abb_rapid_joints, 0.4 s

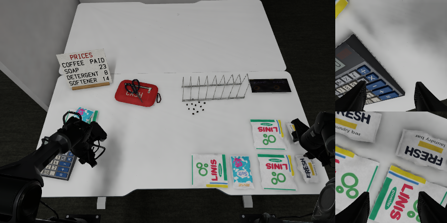R joints -26 89 -57 -11 54 51, 258 -470 143, 7 -21 -98, -94 -33 0, 51. L joints -8 94 -48 21 55 24, 254 334 91, -3 31 -95, -72 -67 -20, 52. Camera 14 -7 861, 48 2 -88, 0 -100 -2
T_ROB_R: MoveAbsJ [-25.5,89.2,-57.2,-11.4,54.3,51.0], vmax, fine, tool0;
T_ROB_R: g_MoveTo 51.4;
T_ROB_L: MoveAbsJ [-8.3,94.3,-48.0,20.9,54.6,23.9], vmax, fine, tool0;
T_ROB_L: g_MoveTo 51.8;

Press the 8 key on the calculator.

T_ROB_R: g_MoveTo 52.0;
T_ROB_L: MoveAbsJ [4.6,97.8,-48.8,27.2,50.3,24.6], vmax, fine, tool0;
